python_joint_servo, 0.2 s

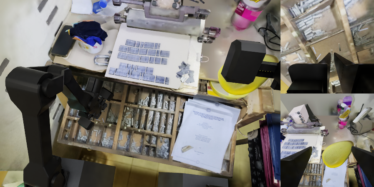R joints 0 61 84 -61 0 1, 283 -233 342, 80 -1 -60, -2 -100 -1, 86. L joints -8 131 40 13 -1 -71, 298 191 -177, 21 -1 -98, 87 -45 20, 5. Camera 60 -24 614, 40 5 -92, 12 -99 0
right.servo_j([-0.008, 1.063, 1.474, -1.057, 0.000, 0.012])
right.gripper.move(0.086)
left.servo_j([-0.137, 2.283, 0.700, 0.227, -0.016, -1.240])
left.gripper.move(0.005)

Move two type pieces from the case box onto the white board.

left.servo_j([-0.138, 2.259, 0.691, 0.209, -0.015, -1.242])
left.gripper.move(0.000)
